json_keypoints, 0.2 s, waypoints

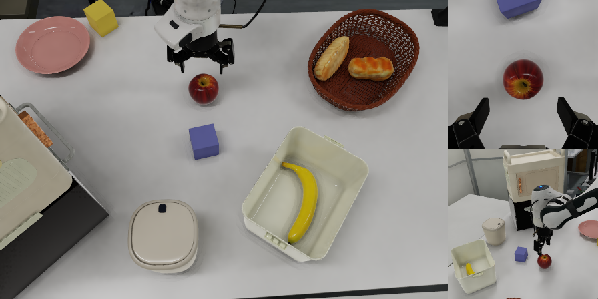R 521 38 119, -2 1 -100, -3 -100 -1, 88. Camera 1068 88 858, -42 1 -91, -2 100 2
{"arm": {"points": [522.4, 37.0, 238.8, 522.1, 92.2, 119.3, 519.0, -15.9, 118.4]}}

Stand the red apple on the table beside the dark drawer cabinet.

{"arm": {"points": [520.9, 38.0, 220.7, 520.4, 92.2, 100.7, 520.4, -16.0, 100.7]}}
